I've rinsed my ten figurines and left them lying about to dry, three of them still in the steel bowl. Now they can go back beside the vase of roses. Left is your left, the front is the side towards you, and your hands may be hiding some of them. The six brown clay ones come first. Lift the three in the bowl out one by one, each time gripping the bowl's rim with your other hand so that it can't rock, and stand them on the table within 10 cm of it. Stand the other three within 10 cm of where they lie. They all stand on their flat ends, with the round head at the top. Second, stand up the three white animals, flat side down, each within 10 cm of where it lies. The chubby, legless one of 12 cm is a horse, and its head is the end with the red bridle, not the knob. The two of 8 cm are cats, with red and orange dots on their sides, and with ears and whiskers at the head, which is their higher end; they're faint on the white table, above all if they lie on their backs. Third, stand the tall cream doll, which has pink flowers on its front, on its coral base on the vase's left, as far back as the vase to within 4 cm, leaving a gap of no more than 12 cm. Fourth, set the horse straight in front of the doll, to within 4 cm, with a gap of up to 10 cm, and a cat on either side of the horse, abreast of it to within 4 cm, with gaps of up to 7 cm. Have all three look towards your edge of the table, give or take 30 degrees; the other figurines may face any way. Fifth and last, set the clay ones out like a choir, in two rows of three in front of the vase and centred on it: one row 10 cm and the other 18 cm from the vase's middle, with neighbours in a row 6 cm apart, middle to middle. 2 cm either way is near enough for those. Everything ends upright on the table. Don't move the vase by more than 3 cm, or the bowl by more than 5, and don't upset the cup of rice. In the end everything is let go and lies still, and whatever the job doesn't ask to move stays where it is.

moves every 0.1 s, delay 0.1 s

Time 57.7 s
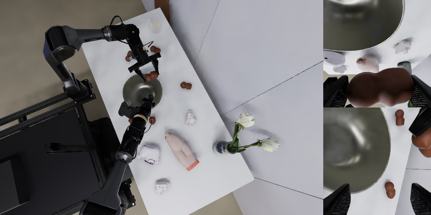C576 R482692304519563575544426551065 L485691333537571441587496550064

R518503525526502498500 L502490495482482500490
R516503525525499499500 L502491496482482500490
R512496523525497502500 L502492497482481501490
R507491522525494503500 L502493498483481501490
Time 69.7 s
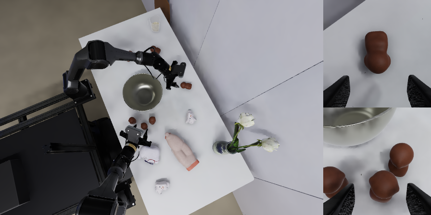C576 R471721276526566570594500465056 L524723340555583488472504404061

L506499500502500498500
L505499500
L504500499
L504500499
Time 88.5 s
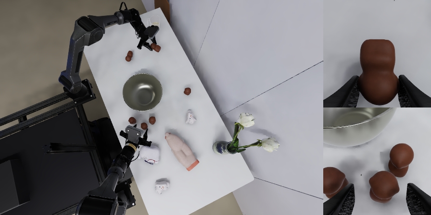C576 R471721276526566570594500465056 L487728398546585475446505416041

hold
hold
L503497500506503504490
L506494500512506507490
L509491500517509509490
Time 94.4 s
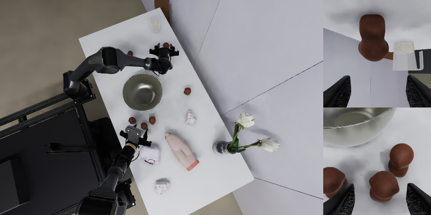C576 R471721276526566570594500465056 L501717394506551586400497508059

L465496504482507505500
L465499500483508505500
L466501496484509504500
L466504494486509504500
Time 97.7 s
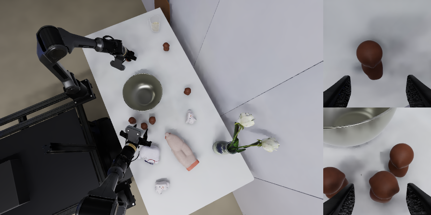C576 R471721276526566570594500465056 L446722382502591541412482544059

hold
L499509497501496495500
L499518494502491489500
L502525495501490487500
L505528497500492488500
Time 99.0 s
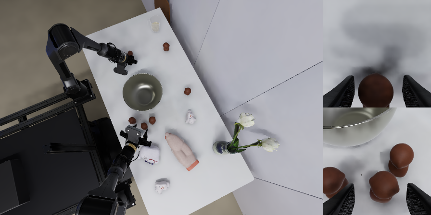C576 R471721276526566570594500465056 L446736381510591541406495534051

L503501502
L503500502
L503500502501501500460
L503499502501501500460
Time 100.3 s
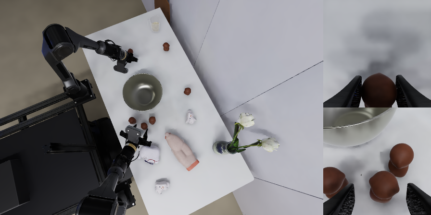C576 R471721276526566570594500465056 L448731382512591540406496535035

L497494501
L498494502
L498494502
L498495501
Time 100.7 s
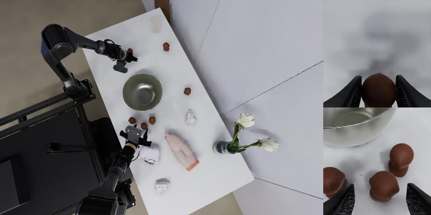C576 R471721276526566570594500465056 L447730382511591540406496535035

L499497501
hold
hold
hold
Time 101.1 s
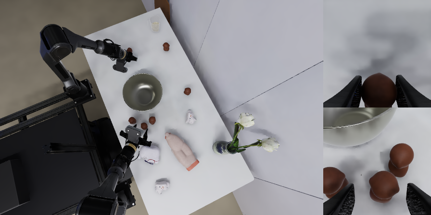C576 R471721276526566570594500465056 L447729382511590541406495534035

R510494492500506505500 L503499499498496493490
R521488484501512510500 L506499499497491487490
R529483476501517514540 L509499498495488482490
R531481472501519516540 L510500497493486480490
R528482468501519515530 L510498497493487480490
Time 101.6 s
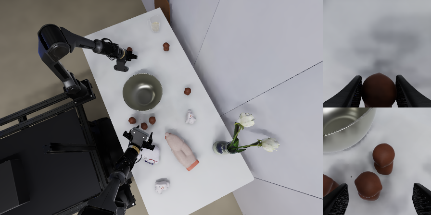C576 R477717272528568567588510454079 L448728382517590540403507525035

R526483467501519515511 L510498497493487480490
R524483465502519515500 L510497496492486480490
R523484463502521516500 L510497496491487480490
R520485461501521516500 L509496496491487480490
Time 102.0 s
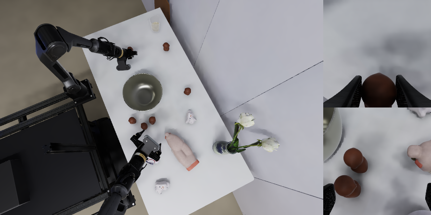C576 R486711261531572562573524436099 L451727382529588538404528509035

R518486460501520515500 L509495495490487480490
R516486460501520515500 L509495495489486480490
R514486461502521515500 L509494495489486480490
R511487461502521515500 L508494495488487480490
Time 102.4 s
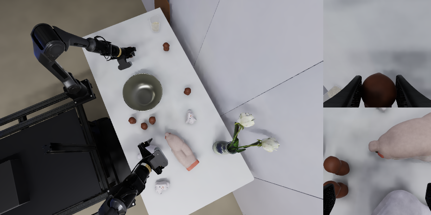C576 R492708250532577556554534423099 L454726382539585535410544494035

R510488461502522515500 L508493494487487480490
R508491461501522515500 L508493494486487481490
R507492462501522515500 L508493493486488481490
R507495464500521515500 L507494492485489482490
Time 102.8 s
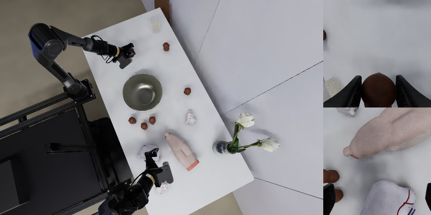C576 R496704236532582548523542412099 L456723381551580532425560472035

R507497465500520515500 L506495491484489482490
R505501467500520516500 L505496491482490483490
R503504469501520516500 L505496490482490483490
R501507473501520518500 L505497489480491484490
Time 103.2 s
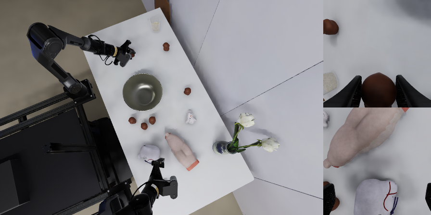C576 R499703225528587540496543410099 L457721380560575528441565453035

R501510475502519519500 L505499488479491485490
R500512476503519519500 L506501488478492486490
R499512477503519519500 L506503487477493487490
R497513479504519519500 L506503487476493487490
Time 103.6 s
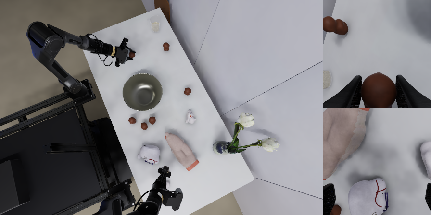C576 R500706216520591536468541414099 L459719379569570521457563435035

R497513480505519519500 L506502487476493488490
R496513482506519519500 L506502487475494488490
R495512483507519519500 L506502488475494489490
R495511485508519518500 L507501489475495489490
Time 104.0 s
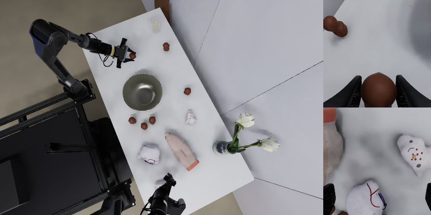C576 R500711209510592537444536426099 L460720377575565512470550419035

R495511485508519518500 L508500490475495489490
R495511487509519518500 L507499491474495489490
R496511487509519518500 L506499491474495489490
R496510488510520517500 L505499491474496490490
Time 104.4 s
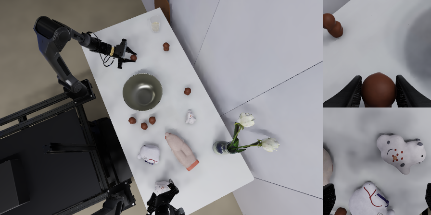C576 R499715204501590543424529442099 L461720376580560503481530407035

R495509489511520517500 L505499490474497490490
R495508490512520516500 L504507491477498491490
R495508491512519515500 L504514492481498493490
R496507492512518514500 L503517493488499495490
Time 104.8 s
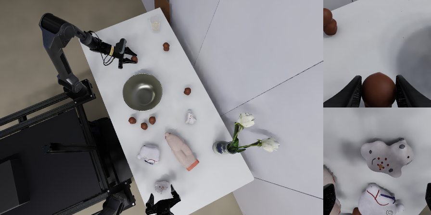C576 R498719199497585553409519463099 L462722374584554494487509401035

R497506493512517513500 L503516495493499496490
R497505494511516512500 L503508497496500496520
R497504495511515511500 L503502498497500496520
R497503496510513510500 L496494498497500498517
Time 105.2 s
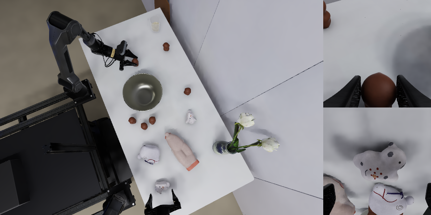C576 R498722196496579561403511479099 L462726374585551491488503401037

R498501497509512509500 L492486498497500497500
R498500499507508506500 L493485497497500497500
R498498501505505504500 L492485494496501498500
R498497502504503503500 L492486492495501498500
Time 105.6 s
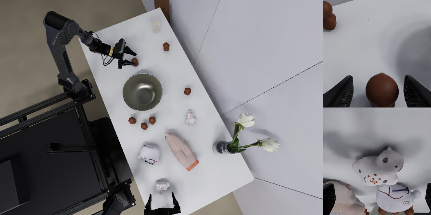C576 R497724194498574567400504492099 L460723375586551492489504401054

R498497502503502502500 L492486492496501498500
R498497503503502502500 L493488492496501499500
R498497503503502502500 L495490492496501498500
R498497502503501502500 L495491492496501499500
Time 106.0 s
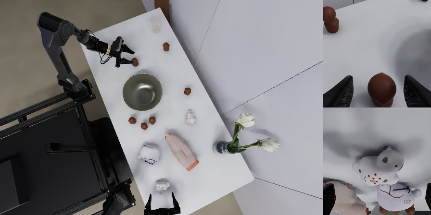C576 R497723194498573568400504494099 L458719376586551492488504401054

R498498502 L494492492496500499500
L494491492495500499500
L496494492495500499500
L498497492496501499500
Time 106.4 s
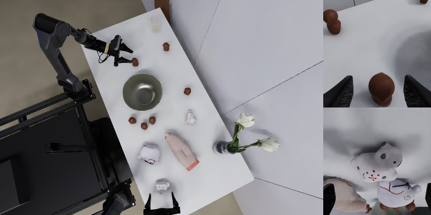C576 R497723195498572570400502495099 L456716376586551492489504401054

L499499492496501498500
L499499492496501498500
L499499493496501498500
L500499492496501498500
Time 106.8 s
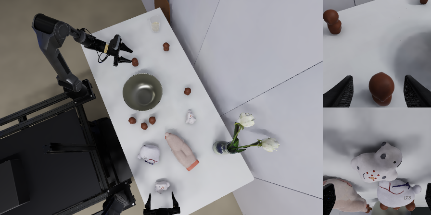C576 R497723195498572570400502495099 L456716376586551492489504401054

L500499493497501499500
L500500495
L500500497
hold
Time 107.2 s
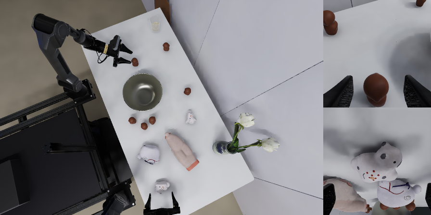C576 R497723195498572570400502495099 L456716374586550490488501401054

hold
hold
R504511504495500502500
R507522509491499505500
R507528513491499504500
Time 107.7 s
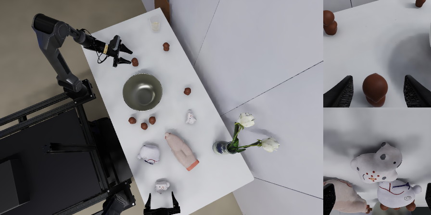C576 R497724196496573569400500494099 L456716374586550490488501401054

R506528514492500502500
R503524512495501501500
R500521512496501501500
R498516509
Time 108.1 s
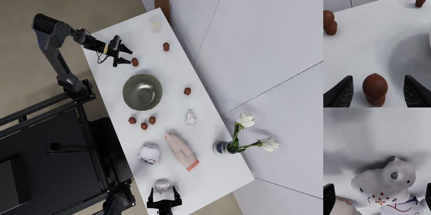C576 R499732200494577564400496495099 L456716374586550490488501401054

R497512507
R498508504498499499491
R498505502498498499491
R498504501499498499495
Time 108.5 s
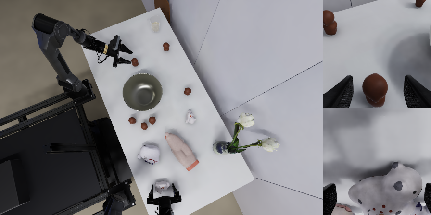C576 R499734202494577563400495496093 L456716374586550490488501401054

R497504500
R497503500
R498503500
R498502500499499500460
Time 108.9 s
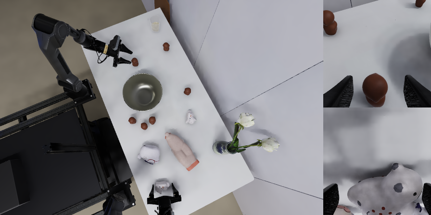C576 R499735202493578563400496495091 L456716374586550490488501401054

R499502500499500500460
R499501500499500500460
R499501500499500500460
R500501500499500500460
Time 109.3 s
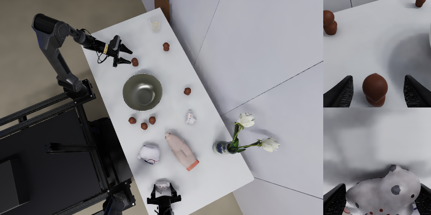C576 R499735202493578562400496495074 L456716374586550490488501401054

R500501499499500500460
R501486499
R500470499
R500473500
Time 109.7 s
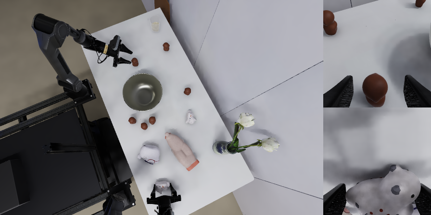C576 R499734202494579561400496495074 L456716374586550490488501401054

R498481502
R500490501
R501492501
R501492501
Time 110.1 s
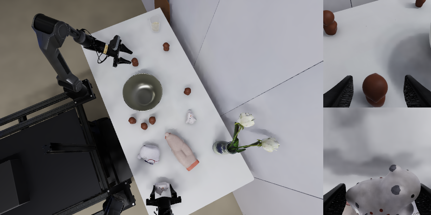C576 R498730202494579561400495496074 L456716374586550490488501401054

R501493501
R501494501
R500497500
hold
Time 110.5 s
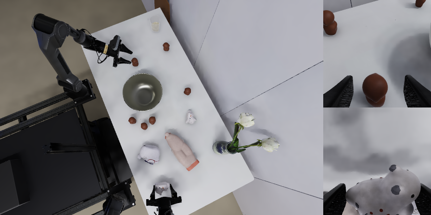C576 R498728203493578562400495495074 L456716374586550490488501401054

hold
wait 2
R505500501497499494490 L510491495500495498500
R509499503493497489490 L521482490501491497500
R510500503492497488490 L525480489501489496500
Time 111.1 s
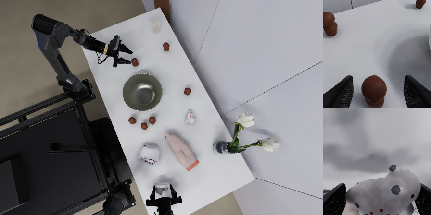C576 R499728203494579561400498494074 L457714373587549492490501401054

R511501505490497485490 L526479488500487496540
R513501505489496483490 L527478486500485496540
R510502503491497486490 L519484490500488498530
R512500502491497485490 L520486488498489499510
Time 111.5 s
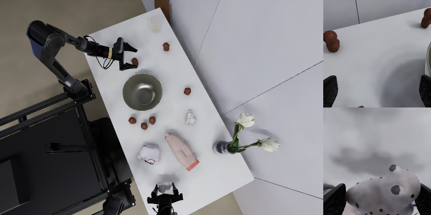C576 R502727204505585552401512488074 L466707367589545503503502400092

R513499502489497483490 L524487483497490499500
R515497502487496480490 L530489477496491500500
R516496501486496479490 L531492476495493502500
R516494499485496479490 L534496477496495503500
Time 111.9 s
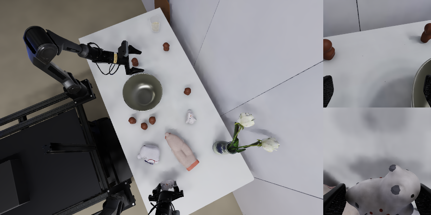C576 R505726205516588545405526483074 L473703362589545510511499401098

R515493497485497479490 L537496479497498504500
R514493495484497479490 L540498480498499504500
R514493494484498479490 L540503480499501506500
R513493491482498479490 L540507479499502507500
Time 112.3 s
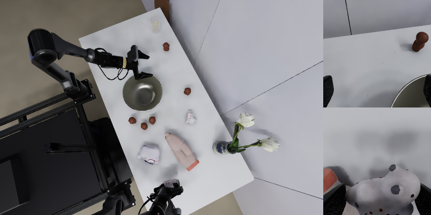C576 R510723207535588532415545471074 L485701353587549510514495401098

R513493489481498480490 L540509479500502507500
R511495485479498482490 L539510477500503507500
R510497483478498484490 L538510475500503507500
R509499481476499486490 L536511473500504507500
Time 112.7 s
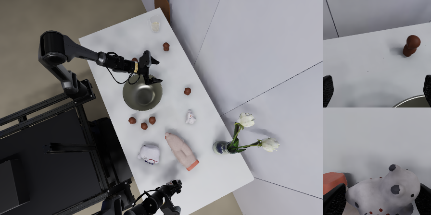C576 R513721205551584518427554458074 L498703346584554508512496401098

R508501480475499487490 L535512471500504507500
R506504478474500490490 L534513470500505507500
R504507478473500492490 L533513468500505507500
R502508479472500494490 L531514466500506506500
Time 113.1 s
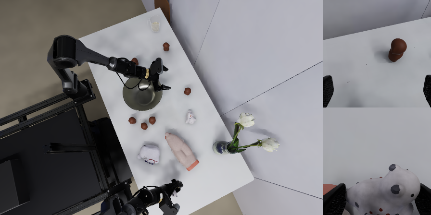C576 R515721201562578500435551443074 L509707337580560504507496400098

R501509479471501495490 L529514465500506506500
R500509480470501497490 L527515463500506506500
R499509481470501498490 L526515462500506507500
R499507483471500497490 L524516461500507507500
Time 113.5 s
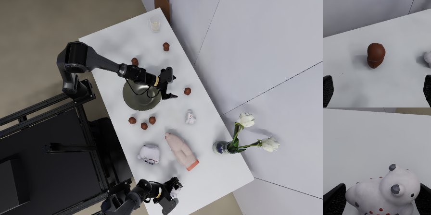C576 R515725198564574480438535430074 L518711326576565499501496400098

R500505485471500497490 L522516461500507507500
R499503487471499496490 L519516462500507506500
R499501489471498495490 L517516463500507505500
R499504489474498494490 L514515466500506505500
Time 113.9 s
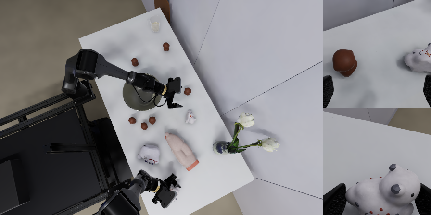C576 R514729195565565461439515422074 L525715314572569493494496400098

R499509490478498494490 L512514467500506505500
R500511492486499495490 L510512470500506504500
R501512494492500496490 L508511472500505504500
R502505496495499496520 L507510475500505503500
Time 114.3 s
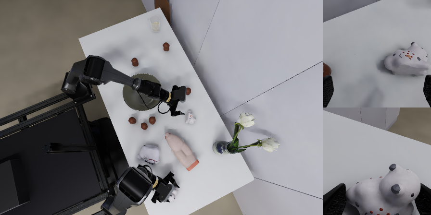C576 R513733193568555451441501419074 L529719305568572489489496401098

R503501498496499497520 L506510477500505503500
R498492502496498499517 L505509480500504503500
R496483505496498498500 L504508482500504503500
R495482504496498498500 L503506486500503502500
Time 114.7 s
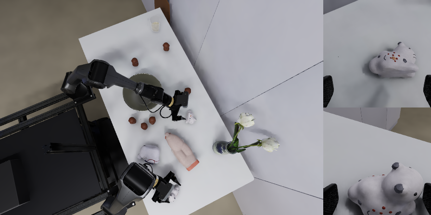C576 R513734194569553451441502419093 L531722299565574486485495401098

R494482502496499499500 L502504489
R494483500496499499500 L501504491
R493484500496499500500 L501503492
R494486498496499500500 L502503492
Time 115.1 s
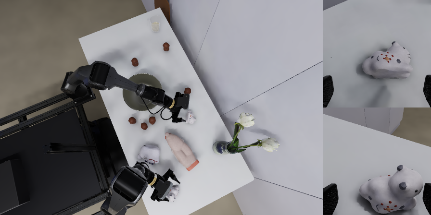C576 R512730197571552452442503418093 L531722297564575485484495401098

R494488497496499500500 L502503492
R494489497496499500500 L502503493500502501500
R494489497496499500500 L501503493
R494489497496500500500 L501503493
